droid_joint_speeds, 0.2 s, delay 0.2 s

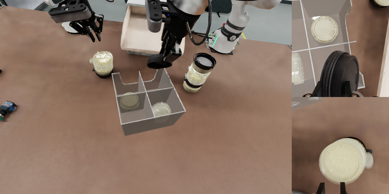R joints 12 -5 18 -133 21 126 11, 396 -226 212, -14 22 -97, 11 -97 -23, 24. L joints -31 32 -11 -75 -5 106 41, 537 57 266, -13 -14 -98, -97 -19 16, 34. Camera 932 5 567, -59 2 -81, -9 99 9

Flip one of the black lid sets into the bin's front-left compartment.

[-0.01, -0.02, 0.12, -0.06, -0.13, 0.05, 0.24, 0.73, 0.01, -0.02, -0.02, -0.05, 0.00, 0.04, 0.04, 1.00]
